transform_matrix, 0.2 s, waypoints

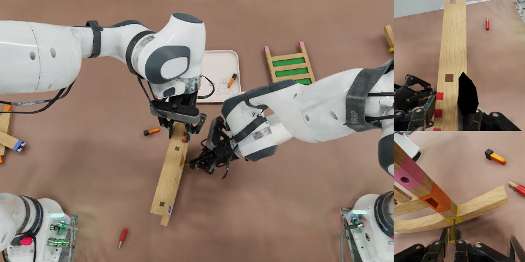R 175 36 31, -15 76 -63, 89 -18 -43, 11. L 219 75 186, -48 12 -87, 24 97 0, 44. Camera -82 7 1034, 35 2 -94, -1 -100 -2
right matrix: 0.437 0.886 -0.153 0.175 0.625 -0.178 0.760 0.036 0.647 -0.428 -0.632 0.031; gripper: 0.011
left matrix: -0.844 0.240 -0.480 0.219 0.209 0.971 0.117 0.075 0.494 -0.001 -0.870 0.186; gripper: 0.044

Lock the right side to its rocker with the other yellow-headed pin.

right matrix: 0.447 0.883 -0.146 0.176 0.634 -0.197 0.748 0.042 0.632 -0.426 -0.648 0.032; gripper: 0.000
left matrix: -0.843 0.237 -0.483 0.219 0.209 0.971 0.113 0.075 0.496 -0.006 -0.868 0.186; gripper: 0.004
